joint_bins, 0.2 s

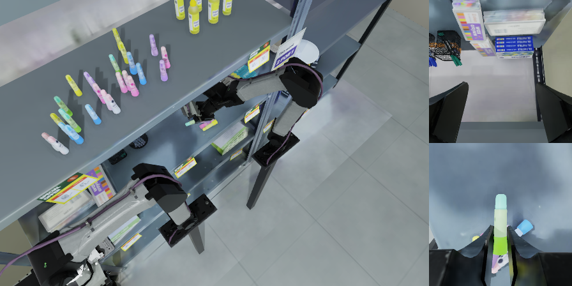R joints 28 82 40 -6 -21 -47, 290 -33 69, 38 61 -69, 92 -23 30, 16. L joints 90 91 89 -87 29 -90, 112 506 231, 48 1 -87, 0 100 2, 87. Camera -228 296 967, 37 -31 -87, -64 -77 0

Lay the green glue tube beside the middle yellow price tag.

133 139 130 137 113 144 0 128 128 128 128 128 128 255
